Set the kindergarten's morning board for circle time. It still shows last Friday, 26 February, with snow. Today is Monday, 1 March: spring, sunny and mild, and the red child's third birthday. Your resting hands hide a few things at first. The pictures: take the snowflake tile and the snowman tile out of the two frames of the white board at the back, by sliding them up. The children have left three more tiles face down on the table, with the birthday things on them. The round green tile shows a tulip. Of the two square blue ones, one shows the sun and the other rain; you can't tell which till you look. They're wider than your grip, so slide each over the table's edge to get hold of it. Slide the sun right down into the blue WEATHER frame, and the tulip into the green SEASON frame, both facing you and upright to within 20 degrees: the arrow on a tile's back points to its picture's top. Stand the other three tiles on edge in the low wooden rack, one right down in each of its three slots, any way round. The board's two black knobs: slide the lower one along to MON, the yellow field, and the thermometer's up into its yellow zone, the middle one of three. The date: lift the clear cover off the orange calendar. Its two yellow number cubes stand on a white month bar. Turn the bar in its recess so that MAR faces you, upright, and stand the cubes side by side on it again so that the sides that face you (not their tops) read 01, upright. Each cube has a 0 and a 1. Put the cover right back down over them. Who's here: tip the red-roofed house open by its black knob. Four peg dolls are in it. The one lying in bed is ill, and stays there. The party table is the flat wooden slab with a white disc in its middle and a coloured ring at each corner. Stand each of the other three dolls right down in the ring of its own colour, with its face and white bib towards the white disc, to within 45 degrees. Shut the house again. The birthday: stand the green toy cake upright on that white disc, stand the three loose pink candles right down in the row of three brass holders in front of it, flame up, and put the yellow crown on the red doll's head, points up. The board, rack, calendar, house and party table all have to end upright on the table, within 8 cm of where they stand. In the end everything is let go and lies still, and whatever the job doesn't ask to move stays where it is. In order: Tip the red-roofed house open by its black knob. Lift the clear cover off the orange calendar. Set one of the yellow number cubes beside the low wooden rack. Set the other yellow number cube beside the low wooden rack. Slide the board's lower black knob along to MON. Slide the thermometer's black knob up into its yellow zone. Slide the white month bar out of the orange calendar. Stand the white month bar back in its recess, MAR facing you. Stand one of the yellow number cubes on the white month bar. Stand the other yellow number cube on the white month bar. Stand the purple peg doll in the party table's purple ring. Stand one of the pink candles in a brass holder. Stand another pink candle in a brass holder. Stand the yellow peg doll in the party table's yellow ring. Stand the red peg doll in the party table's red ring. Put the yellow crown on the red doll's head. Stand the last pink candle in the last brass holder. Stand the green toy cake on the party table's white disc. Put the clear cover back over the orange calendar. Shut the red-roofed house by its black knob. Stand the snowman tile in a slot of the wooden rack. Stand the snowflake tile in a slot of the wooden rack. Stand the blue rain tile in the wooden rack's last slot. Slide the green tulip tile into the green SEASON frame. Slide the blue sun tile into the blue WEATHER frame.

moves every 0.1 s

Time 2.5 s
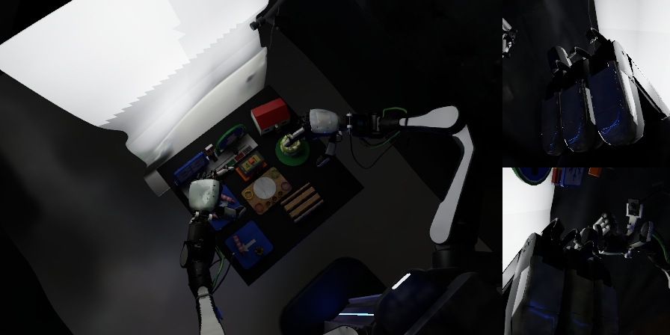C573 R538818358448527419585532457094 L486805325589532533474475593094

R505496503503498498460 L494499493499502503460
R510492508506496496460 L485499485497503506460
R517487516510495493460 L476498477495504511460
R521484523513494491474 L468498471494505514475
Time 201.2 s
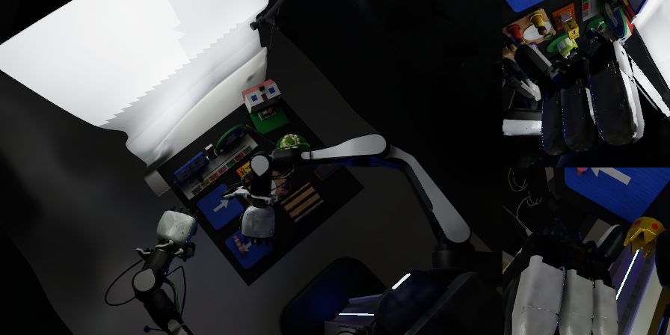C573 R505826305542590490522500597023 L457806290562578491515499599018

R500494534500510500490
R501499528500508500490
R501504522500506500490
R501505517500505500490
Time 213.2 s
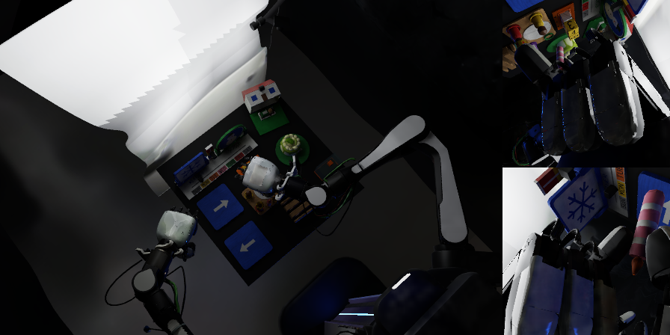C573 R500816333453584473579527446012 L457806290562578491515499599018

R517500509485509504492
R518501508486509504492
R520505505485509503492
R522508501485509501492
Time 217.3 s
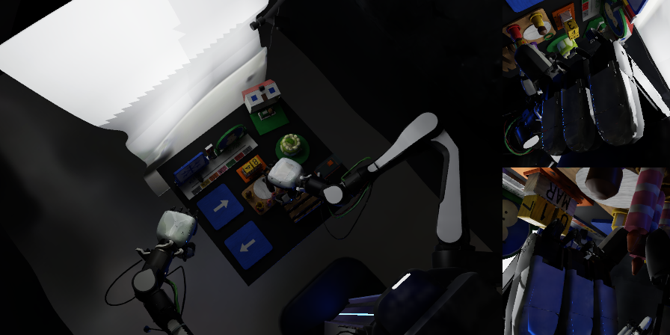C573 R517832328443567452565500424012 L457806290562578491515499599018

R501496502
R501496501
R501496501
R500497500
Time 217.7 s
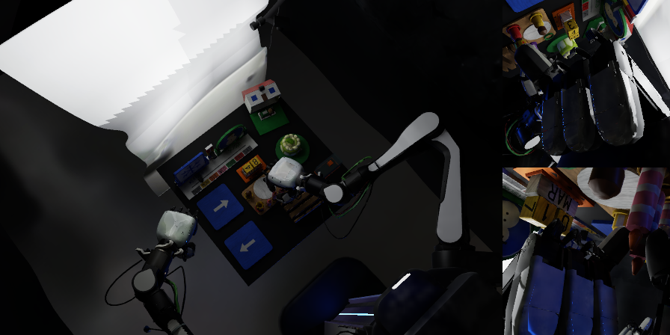C573 R517832329444568452564499424012 L457806290562578491515499599018

R500498499
hold
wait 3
R501499499
R502498498
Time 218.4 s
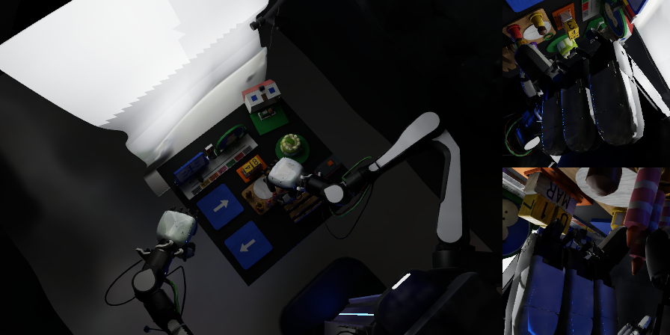C573 R518831328444567452565499424012 L457806290562578491515499599018

R502500496
R502503495500499500492
R502504495
R501505498
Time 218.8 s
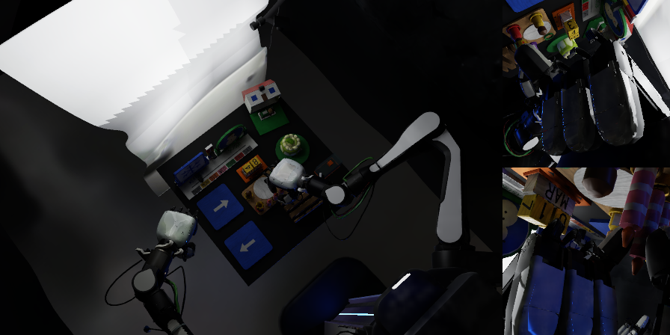C573 R518832327444568452565499424012 L457806290562578491515499599018

R500506501
R499507501
R499509501
R500507500
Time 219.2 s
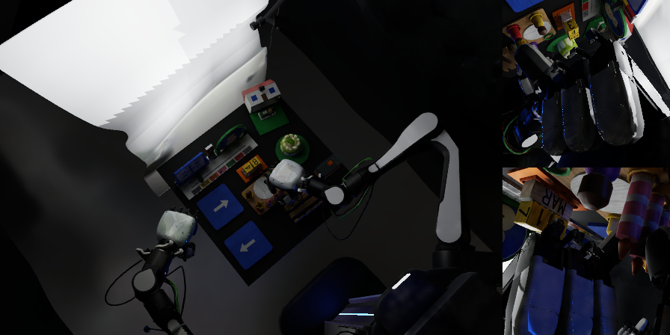C573 R518834327444567451565499424012 L457806290562578491515499599018

R500506500
R500505500
R500504500
R500503500
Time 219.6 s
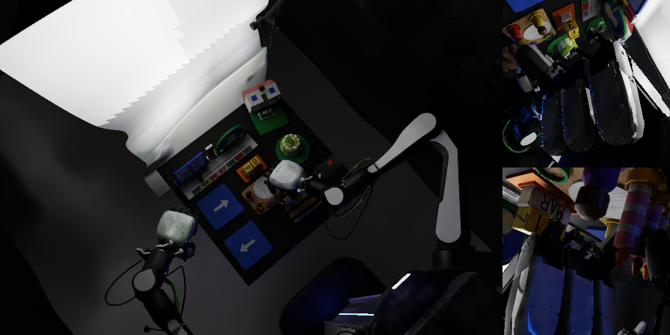C573 R518835327444567451565499424012 L457806290562578491515499599018

hold
hold
R500501500500501499514
R500501500500501499513
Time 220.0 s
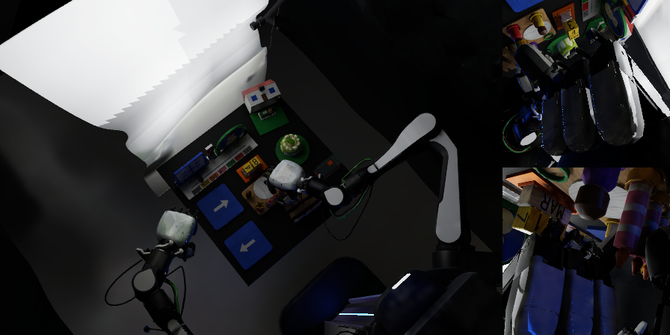C573 R518835327444568452565499424012 L457806290562578491515499599018

R500501500500500500510
R500501500500500500506
R500500500500500500505
R500500499500500500505
R500500499500500500505
R500494499
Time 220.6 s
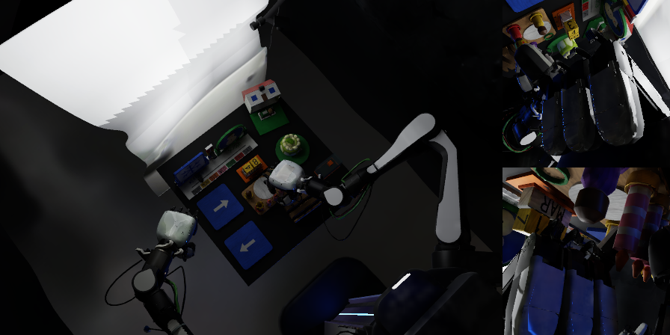C573 R518836327445568452565499424015 L457806290562578491515499599018

R500488500
R499475508501496501500
R498466518503492501500
R499468531505489501540
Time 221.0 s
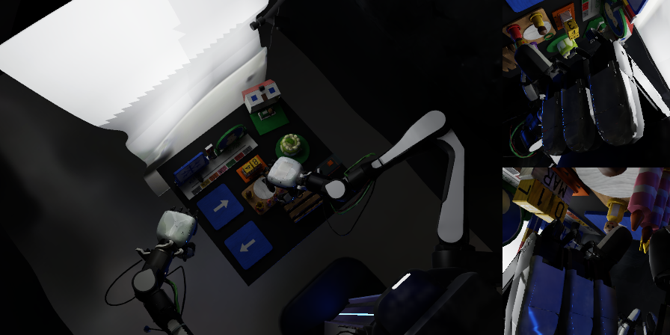C573 R517827329450569448572500431020 L457806290562578491515499599018

R501475540505487500540
R503484537504490500540
R505486539504489499540
R506487539506484498537
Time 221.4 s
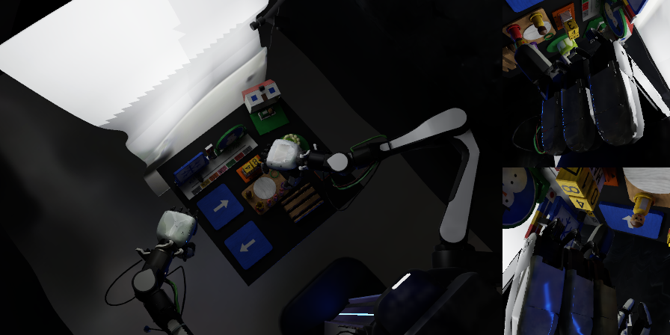C573 R518821341462573443585503447062 L457806290562578491515499599018

R506488540505482499527
R509492540505482499517
R510496536505481498510
R509498530504480499507
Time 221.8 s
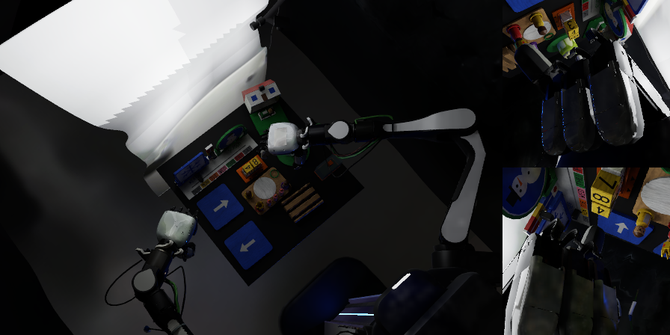C573 R521819354480579442596504473079 L457806290562578491515499599018

R510501527501481500506
R512504528501481499505
R513507526502483498500
R512509522502485498500
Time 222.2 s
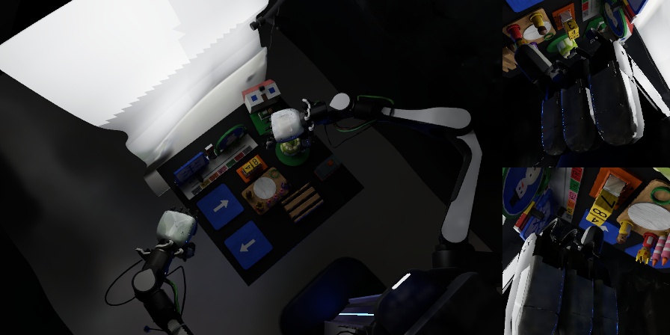C573 R526820365495581441600504498081 L457806290562578491515499599018

R510509516501488499500
R507507512501491499500
R505506508500494499500
R504506506500495499500
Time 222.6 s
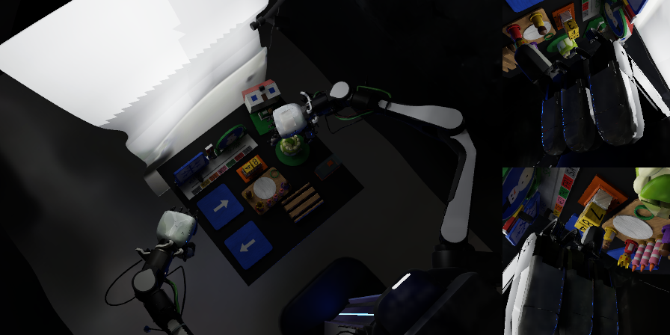C573 R529822370503582442600503509081 L457806290562578491515499599018

R504507504500496498500
R504506504501497499500
R503505504501497499500
R504505504500497499500
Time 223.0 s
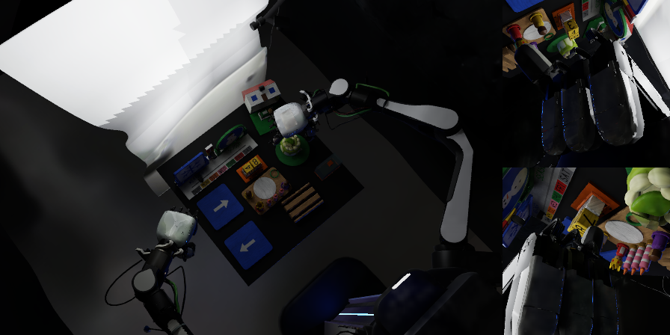C573 R530824371507582443599501514081 L457806290562578491515499599018

R503504504500497499500
R502503502
hold
hold
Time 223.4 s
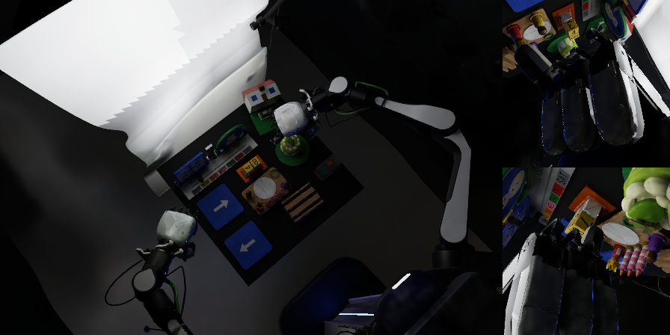C573 R531825372508582443599501516081 L457806290562578491515499599018

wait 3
R500506500
R500511500
R501516499
R500517499
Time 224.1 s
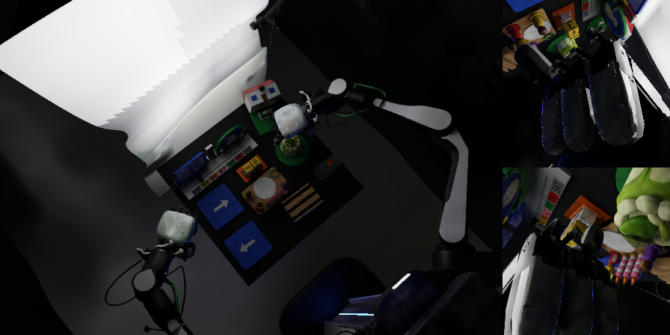C573 R531829373509582444599501516081 L457806290562578491515499599018

R499516499
R499511499
R499508498
R499508498
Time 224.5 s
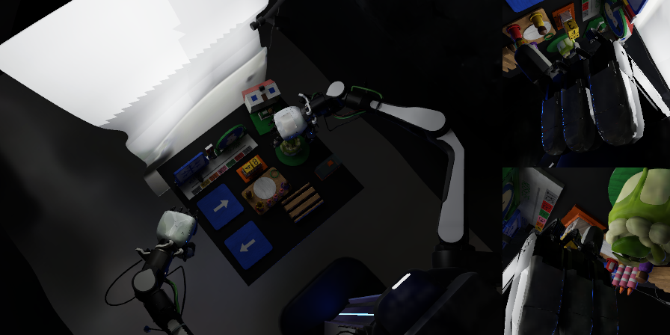C573 R531834373509582444599500516081 L457806290562578491515499599018

R499508499
R499508499
R500507499
R500506499
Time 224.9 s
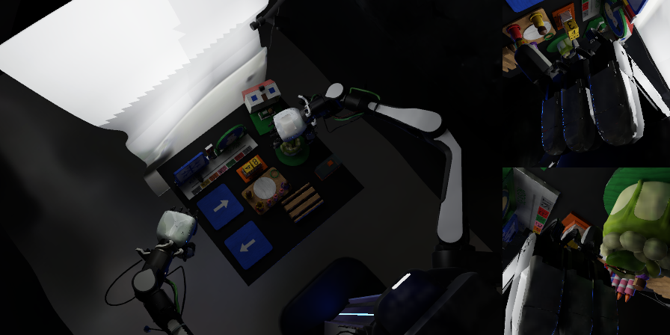C573 R531836373509582444599500516081 L457806290562578491515499599018

R500505499
R499503500500500500467
R499501499500500500467
R499500500500500500477
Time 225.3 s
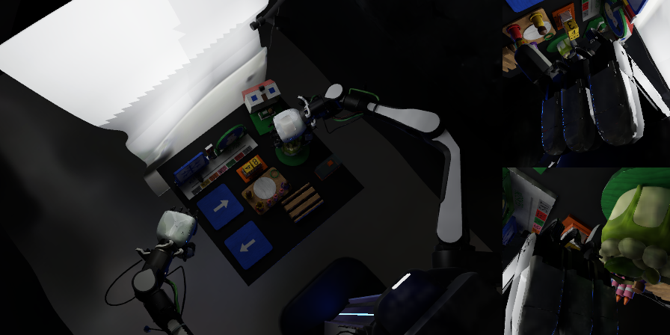C573 R531837373509582444599500516060 L457806290562578491515499599018

R500500500500500500492
hold
hold
hold
R500499500500500500506
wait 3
R500496501
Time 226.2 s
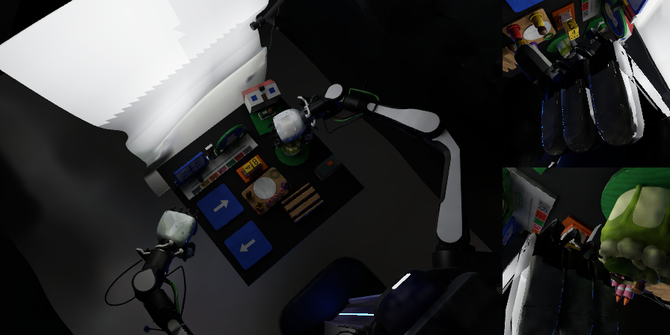C573 R531838373509582444599500516058 L457806290562578491515499599018

R500492501
R496487493500498501500
R492484487500495501500
R485489477499490501500
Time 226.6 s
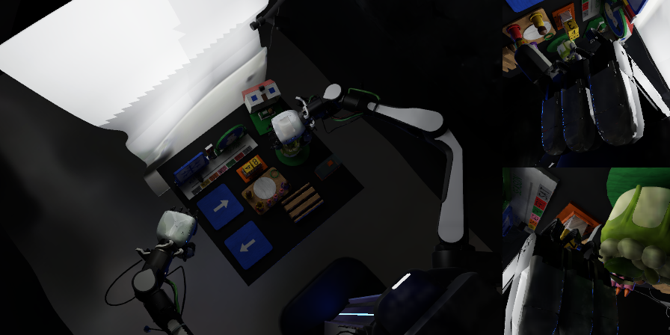C573 R529834370512582444598500521058 L457806290562578491515499599018

R480495470500487501500
R477499464499486500500
R483500471499490500500
R482500472499489501500
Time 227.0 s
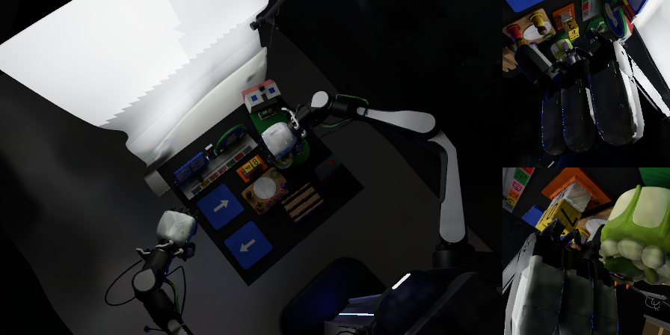C573 R523833359520582447593500536058 L457806290562578491515499599018

R480500470500487501500
R479499471500487501500
R478499466499487500500
R479499466499487500500
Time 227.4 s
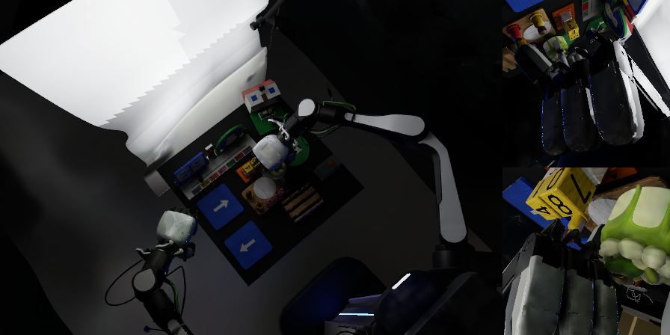C573 R517833349528582451587500550058 L457806290562578491515499599018

R480499470499488501500
R483499475499490501500
R487501480500492500500
R489502484500494500500
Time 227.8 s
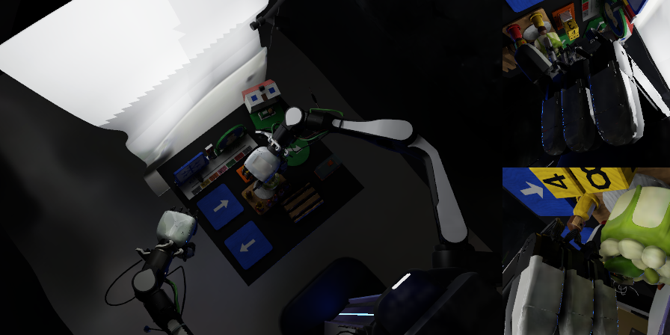C573 R512833341534582454580500560058 L457806290562578491515499599018

R491502486500495500500
R493502489500496500500
R494501491500496501500
R494501492500497501500
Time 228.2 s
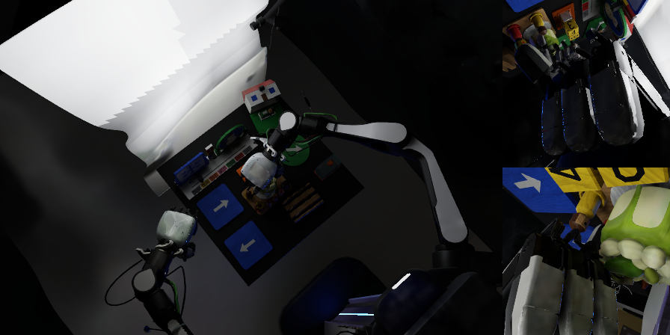C573 R510834338536582456577500564058 L457806290562578491515499599018

R496500494
R498502496
R500505498499499500500
R500504498
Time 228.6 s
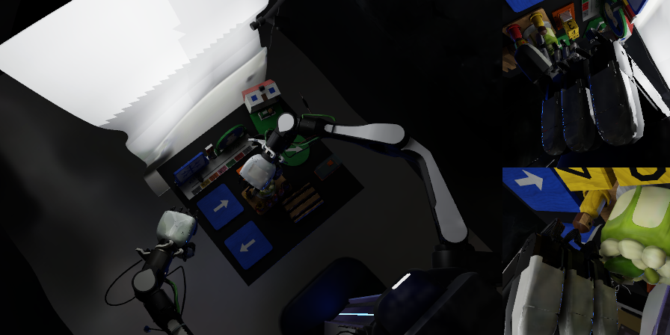C573 R509835337536582457576501565058 L457806290562578491515499599018

R500502499
hold
hold
hold
R500501499498500499500
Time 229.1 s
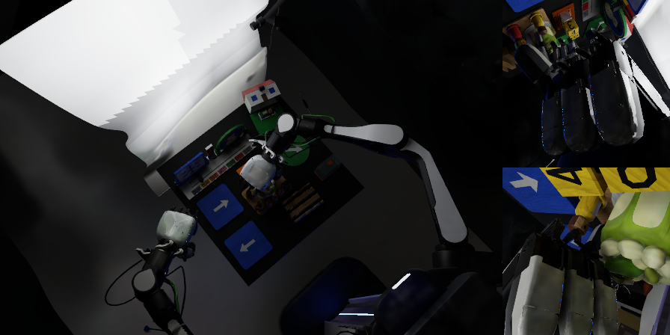C573 R509836337537582456576501565058 L457806290562578491515499599018

R500502499497500499500
R500504499497500499500
R500505499
R500504499
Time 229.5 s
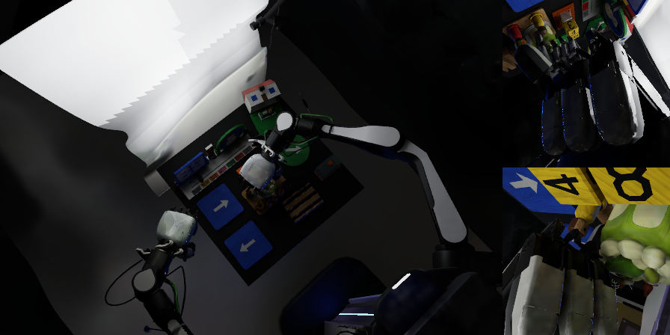C573 R509837337538580454576502565058 L457806290562578491515499599018

R499503498
R500502499
hold
hold
hold
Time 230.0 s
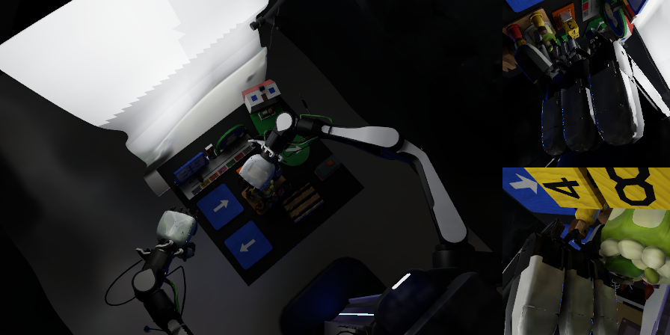C573 R509837337537580453576502565058 L457806290562578491515499599018

R500501500500500500518
R500501500500500500518
R500501500500500499511
R500500500500500500508
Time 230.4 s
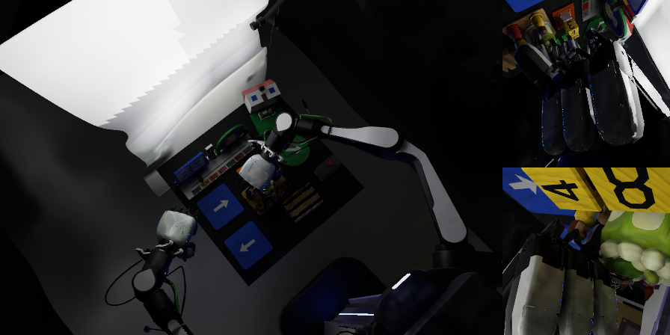C573 R509837336538580453576502565065 L457806290562578491515499599018

R500500500500500500506
R501499500500500500505
R500499500500500500505
hold
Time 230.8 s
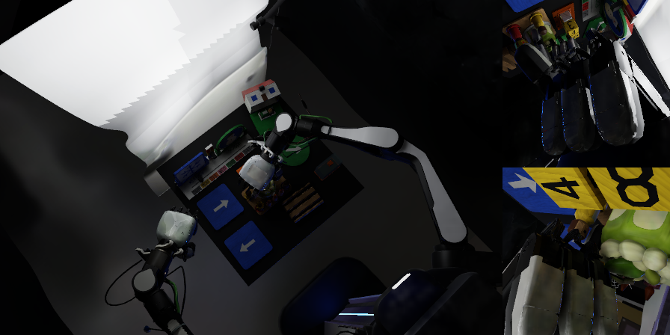C573 R509837336538580453576502565066 L457806290562578491515499599018

R500494502
R500489502
R500476502
R501465502
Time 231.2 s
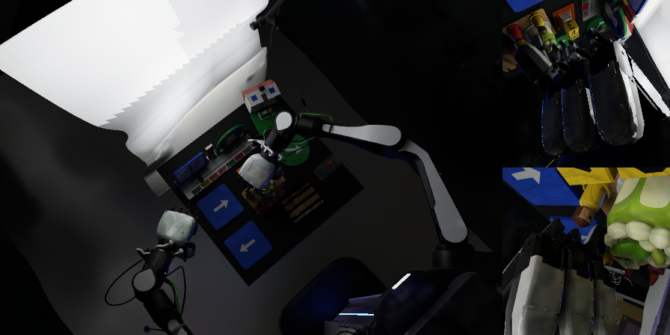C573 R509832336539579453576502566067 L457806290562578491515499599018

R503462504
R505464506501501502500
R520479511503502502462
R532492514504501502462
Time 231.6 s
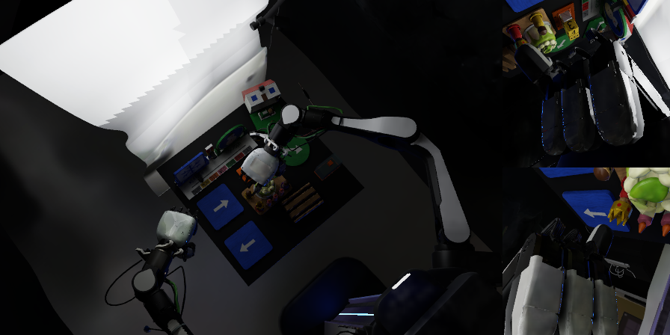C573 R512820336536581454576503565051 L457806290562578491515499599018

R539499517504501501473
R540500518504502502489
R540501518504503502500
R543501517503503502500
